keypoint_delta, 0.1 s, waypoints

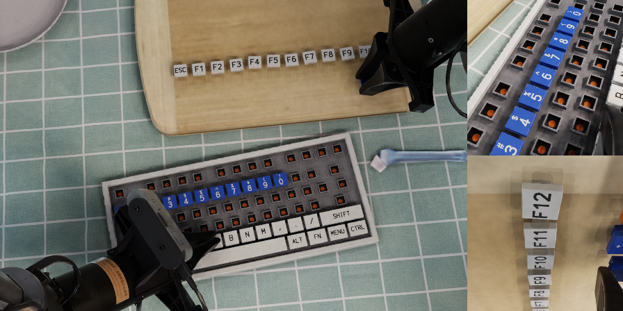R 142 826 379, -49 87 -10, 13 -4 -99, 14. L -52 841 187, 68 58 46, 56 0 -83, 0. Camera 872, -2 94 33, 100 3 0

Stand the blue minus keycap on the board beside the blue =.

R502505502502500492498502519 L498503498497506496497506496
